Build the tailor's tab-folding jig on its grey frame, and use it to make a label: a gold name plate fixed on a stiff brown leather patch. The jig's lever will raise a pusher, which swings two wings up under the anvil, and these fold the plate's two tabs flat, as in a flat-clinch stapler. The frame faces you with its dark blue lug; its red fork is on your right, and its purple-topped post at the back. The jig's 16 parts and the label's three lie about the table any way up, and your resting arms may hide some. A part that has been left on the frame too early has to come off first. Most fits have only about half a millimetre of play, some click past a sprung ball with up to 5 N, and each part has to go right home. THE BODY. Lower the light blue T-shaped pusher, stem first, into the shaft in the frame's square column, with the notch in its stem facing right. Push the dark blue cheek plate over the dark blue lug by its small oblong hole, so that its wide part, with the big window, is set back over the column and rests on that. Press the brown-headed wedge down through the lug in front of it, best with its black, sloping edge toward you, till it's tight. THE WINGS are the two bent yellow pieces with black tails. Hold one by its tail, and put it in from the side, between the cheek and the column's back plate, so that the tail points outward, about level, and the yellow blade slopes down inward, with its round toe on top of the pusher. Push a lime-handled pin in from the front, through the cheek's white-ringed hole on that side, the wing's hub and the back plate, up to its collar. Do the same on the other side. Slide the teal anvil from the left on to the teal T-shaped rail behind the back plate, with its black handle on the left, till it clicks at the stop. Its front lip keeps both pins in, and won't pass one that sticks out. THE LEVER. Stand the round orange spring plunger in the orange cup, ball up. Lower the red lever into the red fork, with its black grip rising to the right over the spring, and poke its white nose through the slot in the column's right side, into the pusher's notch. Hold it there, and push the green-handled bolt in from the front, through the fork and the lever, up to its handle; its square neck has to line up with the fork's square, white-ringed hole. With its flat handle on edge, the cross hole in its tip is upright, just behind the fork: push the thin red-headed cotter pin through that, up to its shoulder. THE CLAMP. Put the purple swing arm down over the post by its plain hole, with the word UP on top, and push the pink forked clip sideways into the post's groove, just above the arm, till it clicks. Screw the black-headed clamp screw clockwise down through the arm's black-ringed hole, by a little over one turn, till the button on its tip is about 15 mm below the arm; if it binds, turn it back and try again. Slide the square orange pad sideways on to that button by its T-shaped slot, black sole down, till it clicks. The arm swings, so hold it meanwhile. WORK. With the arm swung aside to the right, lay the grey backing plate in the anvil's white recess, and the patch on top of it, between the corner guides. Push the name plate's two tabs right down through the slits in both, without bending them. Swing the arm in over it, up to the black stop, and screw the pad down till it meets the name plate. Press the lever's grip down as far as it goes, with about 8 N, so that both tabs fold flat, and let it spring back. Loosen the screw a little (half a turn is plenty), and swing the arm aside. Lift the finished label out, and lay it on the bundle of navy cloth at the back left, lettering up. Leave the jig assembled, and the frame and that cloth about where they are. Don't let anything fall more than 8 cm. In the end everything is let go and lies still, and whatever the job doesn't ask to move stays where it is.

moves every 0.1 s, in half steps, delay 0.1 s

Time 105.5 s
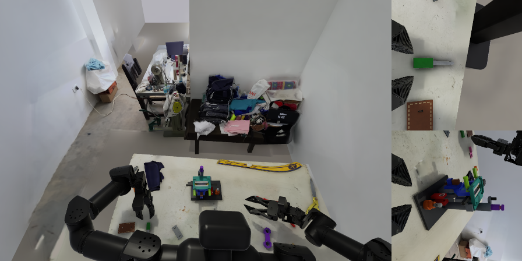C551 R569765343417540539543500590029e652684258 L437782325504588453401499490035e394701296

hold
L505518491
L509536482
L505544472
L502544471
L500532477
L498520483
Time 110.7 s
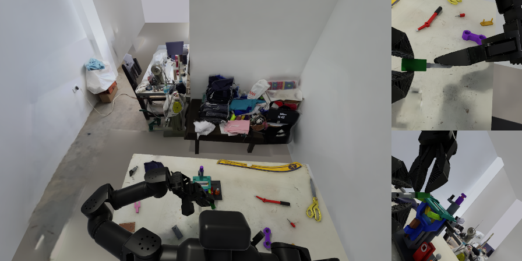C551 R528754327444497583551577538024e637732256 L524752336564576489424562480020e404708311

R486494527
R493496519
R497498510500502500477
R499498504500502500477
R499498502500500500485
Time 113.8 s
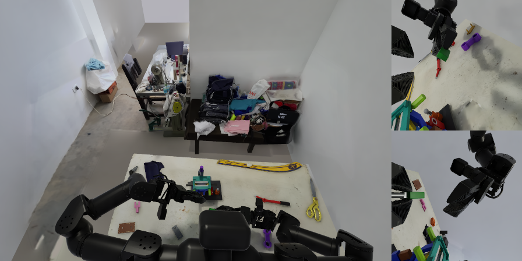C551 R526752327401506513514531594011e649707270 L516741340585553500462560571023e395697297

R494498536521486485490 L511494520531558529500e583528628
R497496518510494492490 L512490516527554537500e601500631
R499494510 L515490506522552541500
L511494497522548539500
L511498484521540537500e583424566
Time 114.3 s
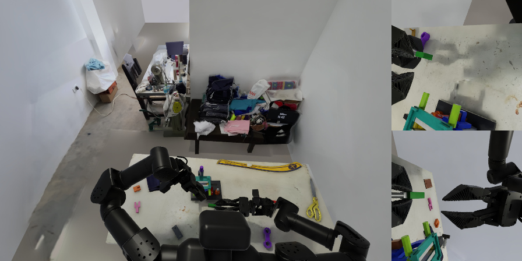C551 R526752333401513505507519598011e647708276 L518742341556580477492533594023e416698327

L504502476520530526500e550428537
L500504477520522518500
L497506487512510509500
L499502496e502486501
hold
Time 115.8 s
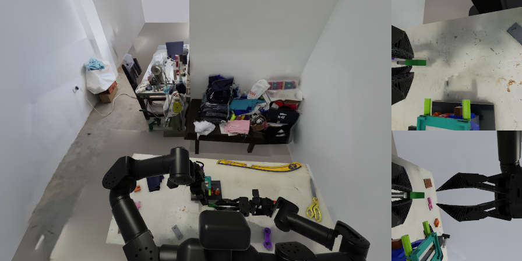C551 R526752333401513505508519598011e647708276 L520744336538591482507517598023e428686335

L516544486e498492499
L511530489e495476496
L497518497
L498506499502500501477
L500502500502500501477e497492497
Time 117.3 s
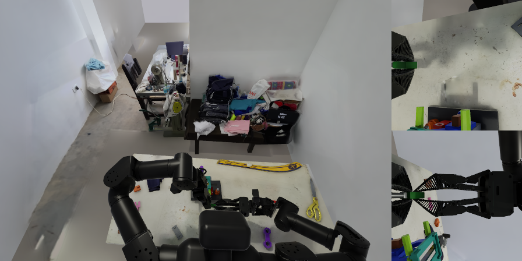C551 R526752333401513505508519598011e647708276 L523752333538591481507517598011e428685335

R500500500500500500509
Le493470494
R517500498 Le492464492
R534496499 L494500500
R562506507503500497507
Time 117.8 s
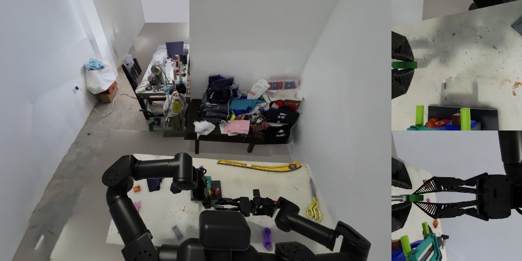C551 R528751332401512505507519598021e648707275 L523752334538591482507517598011e427681334

R579514513505502495507
R600536529508506488506 L487510503509490506490e496466493
R612554537511510484500 L471518507517480513490e496454491
R620562537509512482500 L457518513521476520490
R621566529503512480500 L455516513523476523490
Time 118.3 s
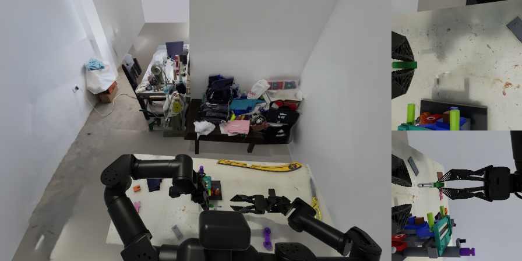C551 R550757338402519509511510599028e650701270 L519755334533594492497509600011e428676334

R622562525499512479500 L457514513526474528490
R623560519498510477500 L455514513528468535490
R628554516499506475500 L464514511531460538490
R631548515501504473500 L473516507535454541490
R632540517502502471500 L501528502530450527490
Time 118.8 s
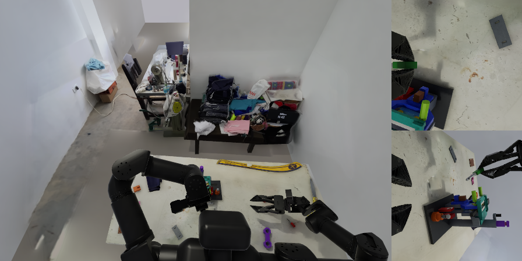C551 R581771343408537515519507598028e651698267 L511758336504598522468481593011e439662335

R632534517502500469500 L527538499528450510490
R633530522505498468500 L536552497521450491490
R633526522503496466500 L539564494515450477490e519586536
R617524528501496467500 L534568499512446470490e494610538
R605522533498498468500 L531572492506444464490
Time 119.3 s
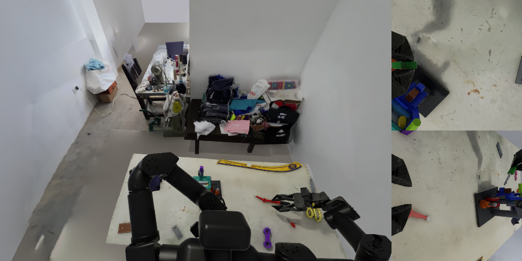C551 R615780346422562513516500599028e651697268 L521769337494591541428468562011e457666340

R578518527498500477500 L521564499506442464490
R556510524498502483500 L514558504506440464490
R528506512498502491500 L507544506506446471490e505600505
R509500506e499510496 L498534506506450477490e515586500
Re500510494 L495520511506460485490
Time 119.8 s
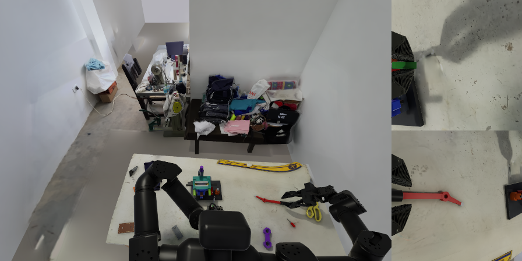C551 R630783351433574511515499599028e650699272 L528780340502588547401494515011e458690344

R500510492 L489512516506472493490
R500510492 L491504516505484497490
R501504498 L492504506
L492502506
L494502507
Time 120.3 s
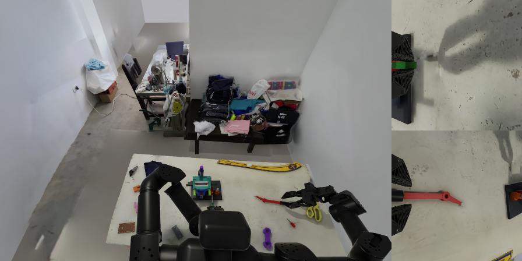C551 R630783351433573511516499599028e650700271 L528782341499587549400500498011e461697344

R501502496 L494502507
L494502509
L494500507
L496498505
hold
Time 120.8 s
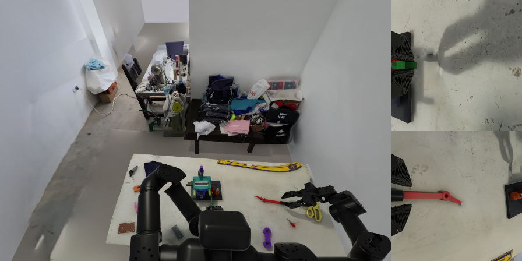C551 R630783351433573511516499599028e650700271 L527782342498587550400499497011e461697344

hold
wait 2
R484518504
R471534507501500502500
R462540504
R464540503
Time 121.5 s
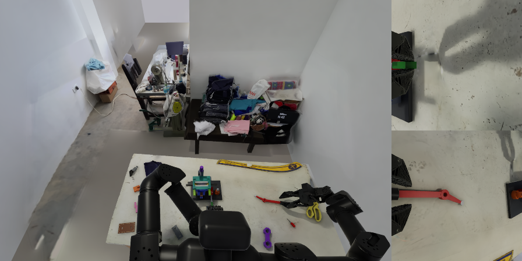C551 R626787352433573512516498599028e650702272 L527782342498587550400499497011e461697344

R472526503
R481516501
R489510501
R492508500
R494504498499500502472
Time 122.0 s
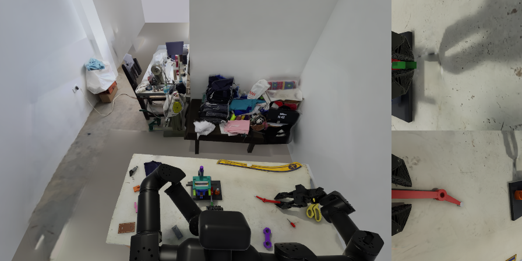C551 R622792353433573512516499599028e649705273 L527782342498587550400499497011e461697344

R496502499499500502472
R498502499500500500481
R500502500500500500489
R500502500500500500489
R500502500500500500489
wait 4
R491476495501494498490 L500500506
R484450489499488496490 L499500512
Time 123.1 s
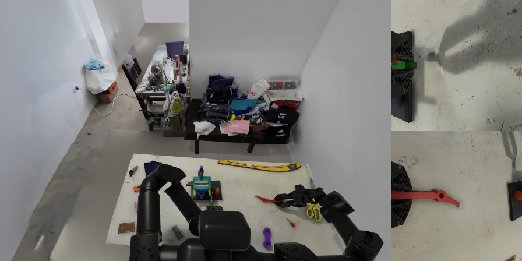C551 R621792352432573511515499599012e649704273 L527782342498587550400499497011e461697344

R452424485506466487490 L499500510
R422416481514448479490 L501500504
R403404492522442479490
R404402501526442480490
R400402508534444480490
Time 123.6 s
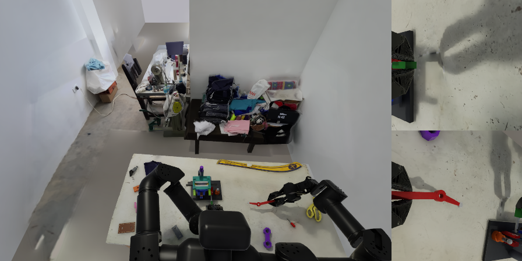C551 R605775347444583493477492597012e651696271 L527782343498587550400499497011e460696344

R397406513542446482490
R397416513550448485490 Le508490502
R399426514556450486490 Le508488502
R402440510561456488490
R405450513567462491490
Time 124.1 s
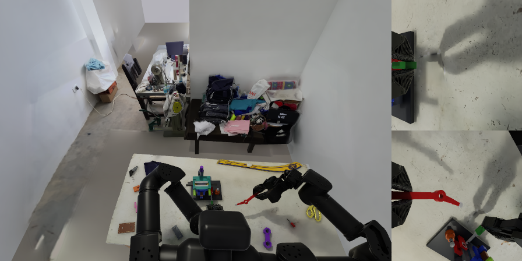C551 R580756350459591509434464566012e651693272 L527782344498587550400500497011e461695344

R409470513566468493490
R411484515568474496490
R412504517559482497490
R416518520552488500490
R413528530545490504490
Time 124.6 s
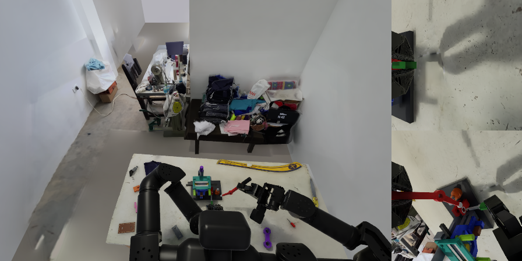C551 R558750359459574554421442518012e651693270 L527782343498587550400499497011e461695344

R414536533536494504490
R432534527524496504490e469606531
R450530517514498504490e471586515
R476530510506502502490
R484530500
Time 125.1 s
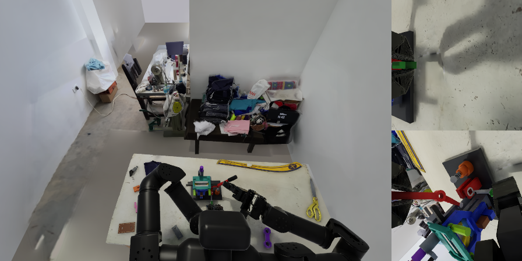C551 R543756368456556570421439498012e646713277 L527782343498587550400500497011e461695344

R494518498
R498506499
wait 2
R501500498
R501500496
R501500496
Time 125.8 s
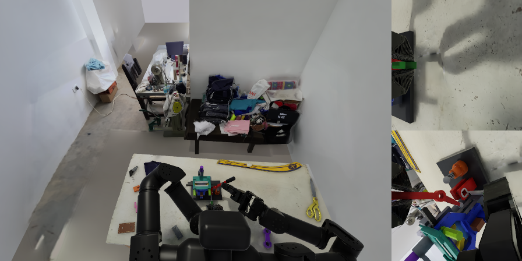C551 R541760367456556570421439499012e644716278 L527782343498587550400500497011e461695344

hold
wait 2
R499504498
R497508497501500502490
R497510495
R499514498
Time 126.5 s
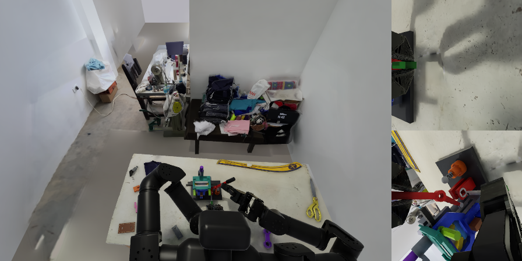C551 R541760367455555571421438498012e644716277 L527782343498587550400500497011e461695344

R500512500
R498512501
R498510501
R498510499
R498510499
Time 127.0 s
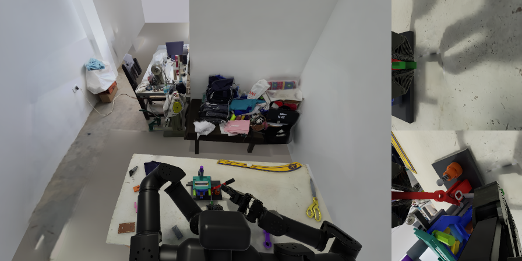C551 R541763366455555571422438498012e644717277 L527782343498587550400500497011e461695344

R498512499
R499510502
R499506502
hold
hold
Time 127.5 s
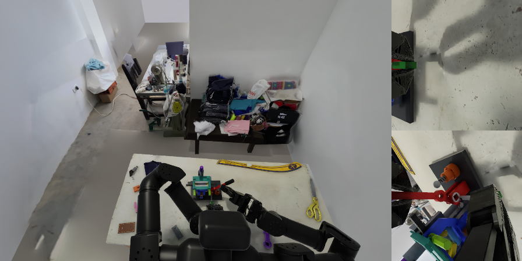C551 R540765367455555571422438498012e643718277 L527782343498587550400500497011e461695344

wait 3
R500502500
R498506499
R496510499499500504490
R496512499500500508490
R498512499500502508490
R499514498498502508490
R499514498497500510490
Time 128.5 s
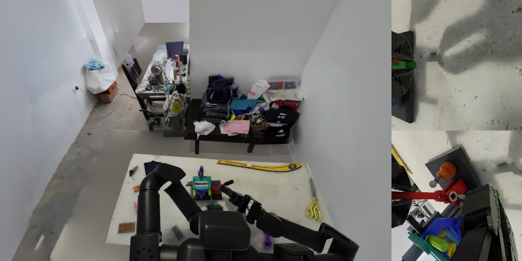C551 R539767367453552571425434499012e643720276 L527782343498587550400500497011e461695344

R498514499499500510490
R501514498500500508490
R501514498497500510490
R500514500499500512490
R500514500499500512490
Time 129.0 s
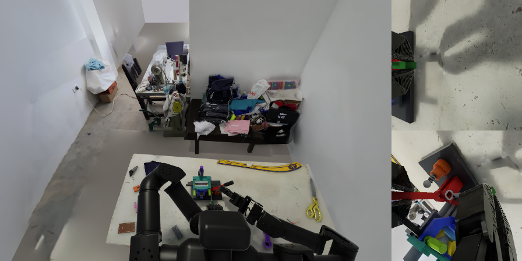C551 R538769367447548570432427499012e643720274 L527782343498587550400500497011e461695344

R501514498497500512490
R500512500499500510490
R498512499499500510490
R496512499499500512490
R498510499499502510490
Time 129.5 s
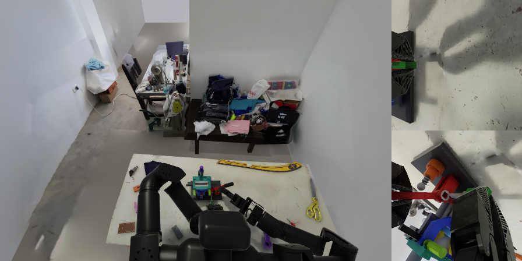C551 R538772367443542570440420499012e643721272 L527782343498587550400500497011e461695344

R500506500
hold
hold
hold
L501500504502500501490
L504500509503502503490
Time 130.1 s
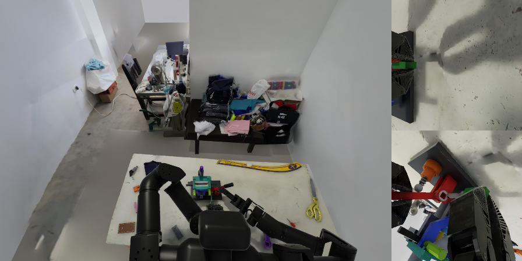C551 R538773367442541570442418500012e643722272 L527782343498587550400499497011e461695344

L502500509
L500500506
hold
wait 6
L500498500501498498490
L500496500499498496490
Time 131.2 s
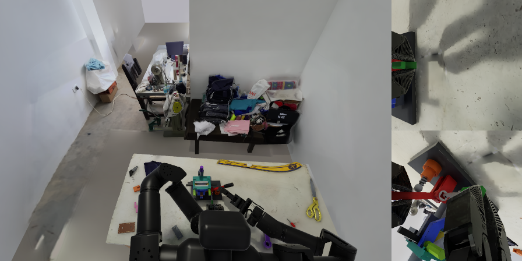C551 R538773367442541570443418500012e643722272 L527782345498586551400499498011e462695344

L499498504
L499498510
L501498513
L502496515
L500498515
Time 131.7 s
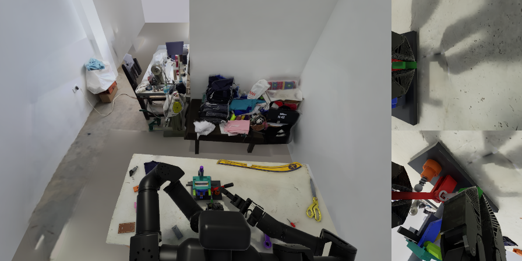C551 R538773367442541570443418500012e643722272 L527782346498586551400500498011e460694344

L500498516
L500498516
L502498517
L500498515
L500498515
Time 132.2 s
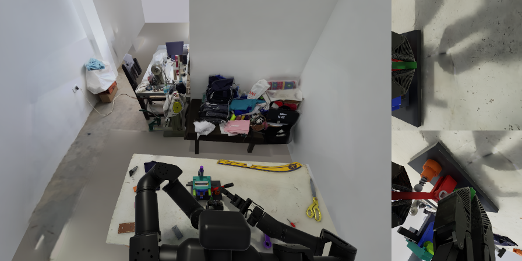C551 R538773367442541570443418500012e643722272 L527782349498586551400500498011e458694344

L500498515
L502498517
L502498517
L501498519
L501496519
